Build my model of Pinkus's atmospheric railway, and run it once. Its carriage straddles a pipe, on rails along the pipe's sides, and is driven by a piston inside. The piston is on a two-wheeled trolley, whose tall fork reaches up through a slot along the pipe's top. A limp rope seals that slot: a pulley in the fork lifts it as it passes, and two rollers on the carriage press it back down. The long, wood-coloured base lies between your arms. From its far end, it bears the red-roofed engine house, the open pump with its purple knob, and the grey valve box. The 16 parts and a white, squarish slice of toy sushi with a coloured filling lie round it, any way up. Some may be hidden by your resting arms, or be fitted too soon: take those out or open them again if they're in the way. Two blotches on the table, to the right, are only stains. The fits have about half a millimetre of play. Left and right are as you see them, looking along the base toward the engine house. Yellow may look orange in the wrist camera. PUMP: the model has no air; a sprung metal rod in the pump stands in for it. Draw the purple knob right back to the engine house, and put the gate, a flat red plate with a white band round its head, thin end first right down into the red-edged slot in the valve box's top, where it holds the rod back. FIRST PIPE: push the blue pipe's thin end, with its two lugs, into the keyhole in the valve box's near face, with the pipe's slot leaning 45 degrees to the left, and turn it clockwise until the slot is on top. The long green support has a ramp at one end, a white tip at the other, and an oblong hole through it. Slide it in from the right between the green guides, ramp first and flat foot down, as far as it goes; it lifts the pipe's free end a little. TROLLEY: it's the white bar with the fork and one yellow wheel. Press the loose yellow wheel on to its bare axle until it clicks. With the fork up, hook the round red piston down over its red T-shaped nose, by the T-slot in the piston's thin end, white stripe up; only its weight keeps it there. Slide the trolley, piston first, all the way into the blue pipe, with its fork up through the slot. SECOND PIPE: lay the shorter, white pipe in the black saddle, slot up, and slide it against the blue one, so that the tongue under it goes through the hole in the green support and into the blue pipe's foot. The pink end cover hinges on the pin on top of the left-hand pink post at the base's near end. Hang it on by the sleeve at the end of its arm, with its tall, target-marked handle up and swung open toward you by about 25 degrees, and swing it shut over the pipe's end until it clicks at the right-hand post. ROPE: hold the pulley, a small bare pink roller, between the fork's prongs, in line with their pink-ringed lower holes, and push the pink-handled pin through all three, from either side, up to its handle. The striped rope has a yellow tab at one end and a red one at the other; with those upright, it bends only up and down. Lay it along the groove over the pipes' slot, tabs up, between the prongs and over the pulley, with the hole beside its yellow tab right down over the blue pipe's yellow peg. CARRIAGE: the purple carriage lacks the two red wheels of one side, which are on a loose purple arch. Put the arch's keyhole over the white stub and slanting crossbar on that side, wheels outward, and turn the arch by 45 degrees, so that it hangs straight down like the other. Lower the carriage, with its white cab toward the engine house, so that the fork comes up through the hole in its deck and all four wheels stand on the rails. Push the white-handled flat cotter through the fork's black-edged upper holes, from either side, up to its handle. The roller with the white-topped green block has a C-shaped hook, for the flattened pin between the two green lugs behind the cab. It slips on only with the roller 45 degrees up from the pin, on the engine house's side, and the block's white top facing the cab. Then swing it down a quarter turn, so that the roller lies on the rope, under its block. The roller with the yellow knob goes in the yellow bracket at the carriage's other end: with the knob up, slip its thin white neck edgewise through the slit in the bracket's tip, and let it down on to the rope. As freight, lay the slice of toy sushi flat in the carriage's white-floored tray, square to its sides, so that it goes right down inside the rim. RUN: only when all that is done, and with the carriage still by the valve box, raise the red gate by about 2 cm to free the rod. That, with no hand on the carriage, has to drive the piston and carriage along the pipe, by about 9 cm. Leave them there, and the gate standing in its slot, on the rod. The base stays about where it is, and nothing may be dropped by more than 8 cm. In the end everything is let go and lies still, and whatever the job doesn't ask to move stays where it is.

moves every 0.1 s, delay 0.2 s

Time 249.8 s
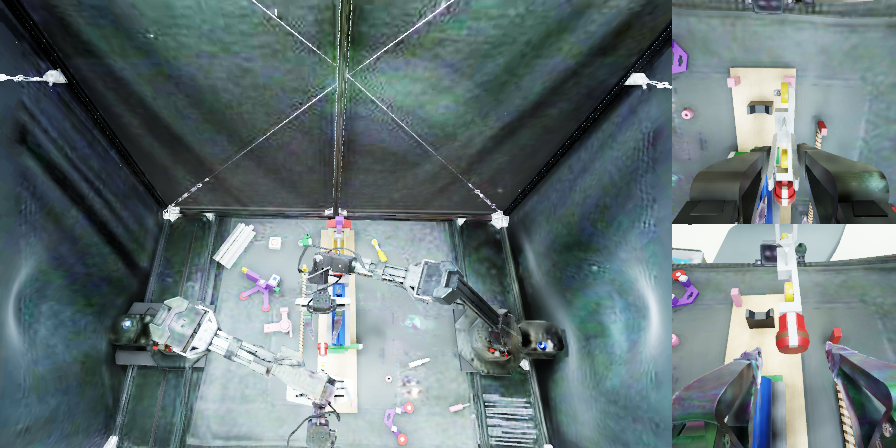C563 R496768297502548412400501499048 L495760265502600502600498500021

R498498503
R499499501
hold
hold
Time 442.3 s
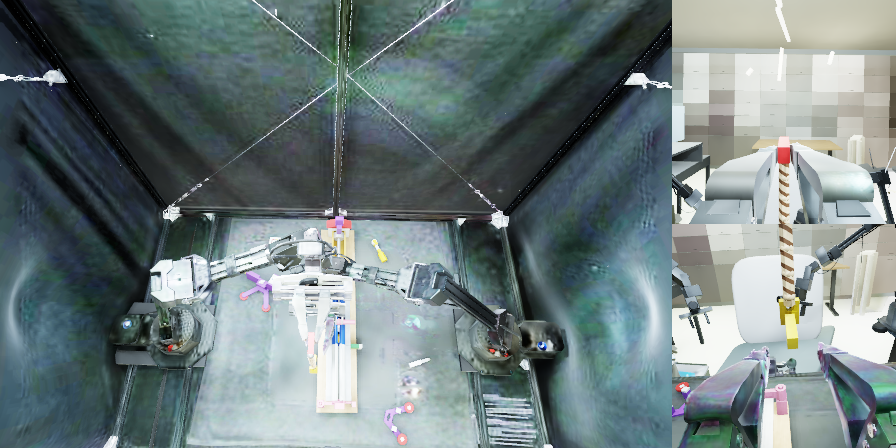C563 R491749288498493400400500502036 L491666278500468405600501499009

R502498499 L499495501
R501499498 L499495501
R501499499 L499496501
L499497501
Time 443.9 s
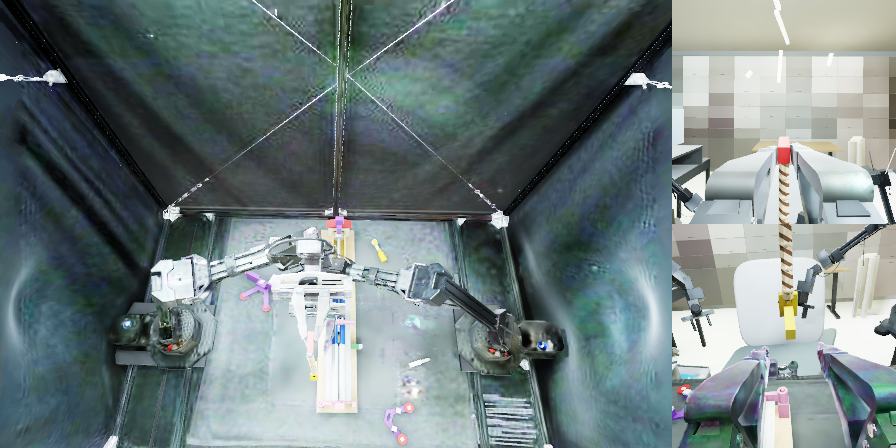C563 R492749288499491400400501501036 L491665278499467406600500499009

hold
hold
hold
hold
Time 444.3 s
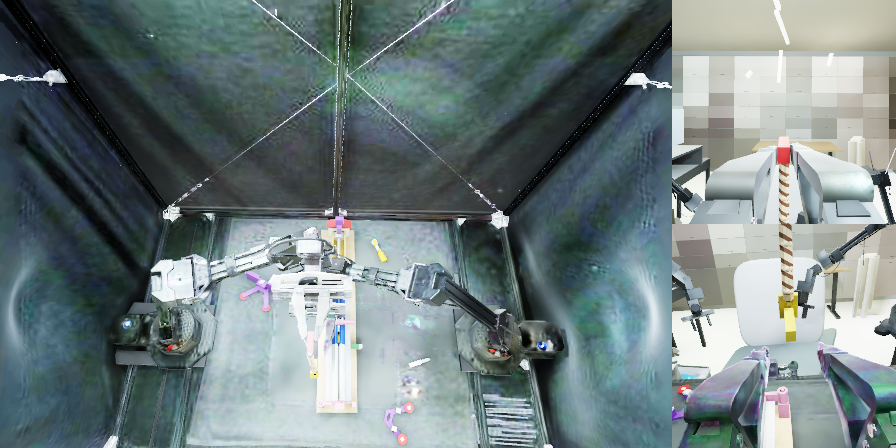C563 R492749288499491400400501501036 L491665278499467406600500499009

hold
hold
hold
hold
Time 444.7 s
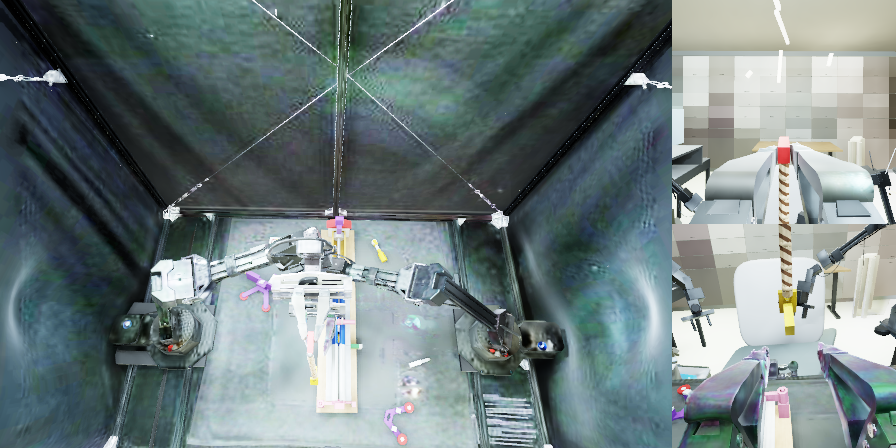C563 R492749288499491400400501501036 L491665278499467406600500499009

hold
hold
hold
hold
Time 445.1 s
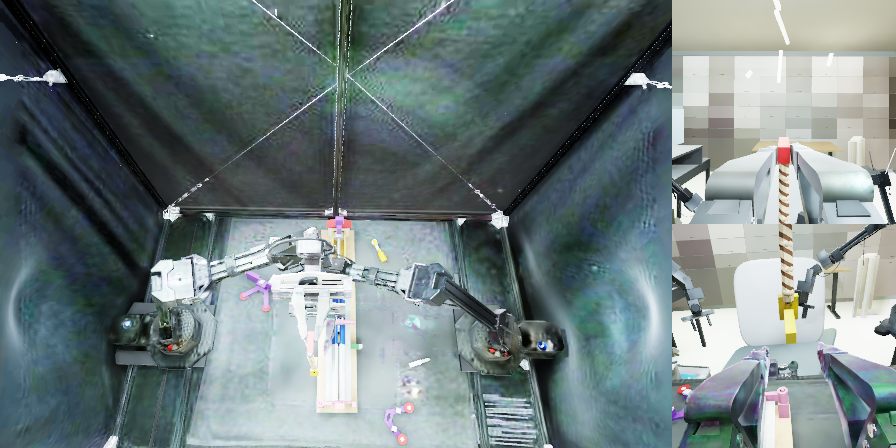C563 R492749288499491400400501501036 L491665278499467406600500499009

hold
hold
hold
hold
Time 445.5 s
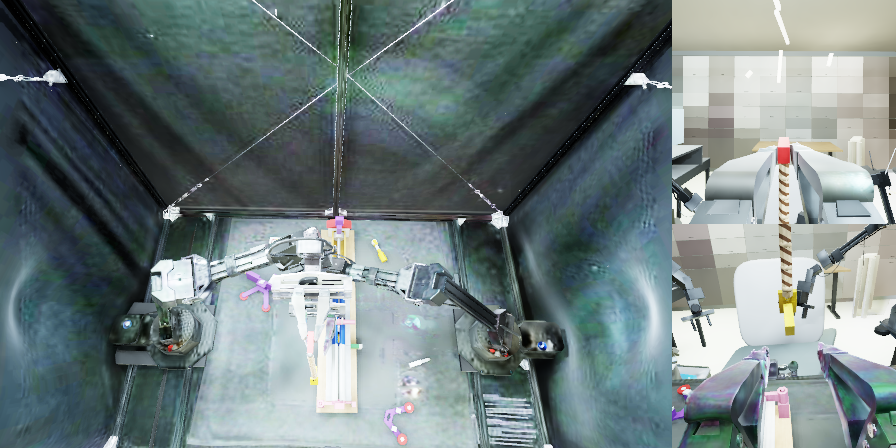C563 R492749288499491400400501501036 L491665278499467406600500499009

hold
hold
hold
hold
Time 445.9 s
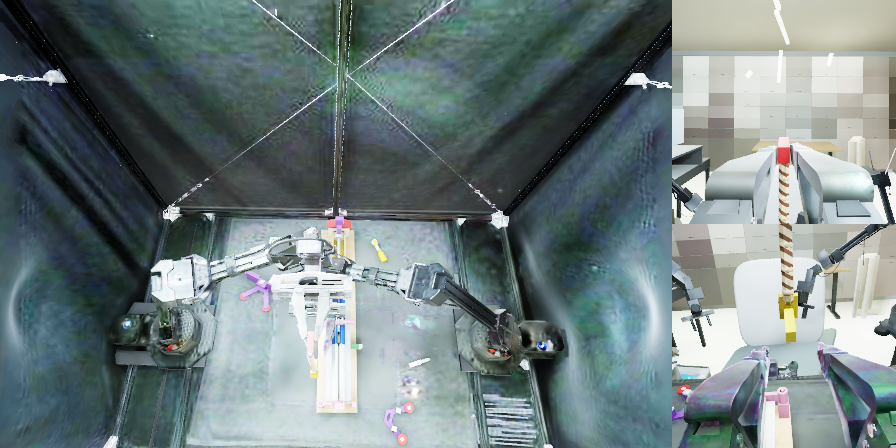C563 R492748288499491400400501501036 L491665278499467406600500499009

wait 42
R499500494498500500500
R499499489497500500500
R500500485496499500500
R500501484495499500500
R500501486495500500500
R500502488496500500500
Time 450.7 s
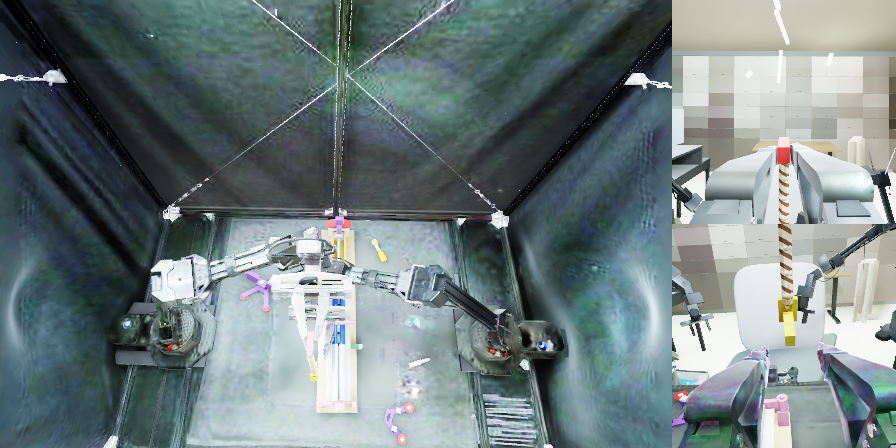C563 R491748285499488401400500501036 L491665278499467406600500499009

R499503490497500500500
R500503490497500499500
R500502491497500499500
R500503491497500499500
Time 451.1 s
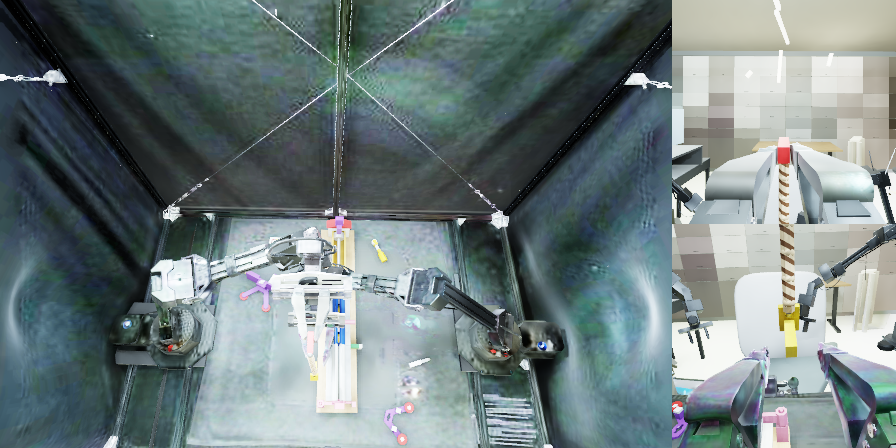C563 R491748281499484401400499501036 L491665278499467406600500499009

R500503493
R499502493
R500502494498500500500
R500501493
